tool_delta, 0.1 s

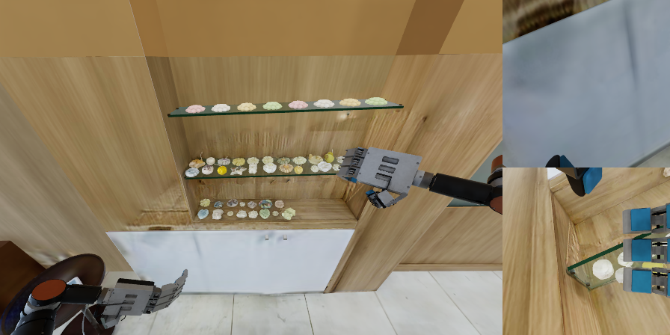R 378 366 460, 48 69 54, 40 38 -83, 38, tips -99 -63 138, -100 -113 136, -75 -131 134, -49 -147 130. L -426 765 342, -27 37 89, 96 4 27, 145, tips -105 36 147, -157 205 127, -127 222 126, -95 235 127. Base. Camera 691, 0 53 85, 100 1 0

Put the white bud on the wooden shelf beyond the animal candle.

R527476512498499497502t500500500i500500500m500500500r500501500 L500500500500500500499i500500500m500500500r500500500 B500500499
